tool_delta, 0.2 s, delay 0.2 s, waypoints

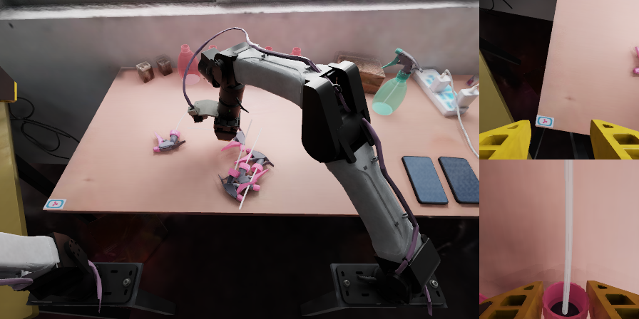R -43 512 474, -16 98 8, 4 -7 100, 31. L -442 280 342, -6 89 45, 99 -1 16, 42. Camera 558, 0 81 59, 100 0 0

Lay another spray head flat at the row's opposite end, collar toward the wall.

R510504442490510499469 L500500499500499500499
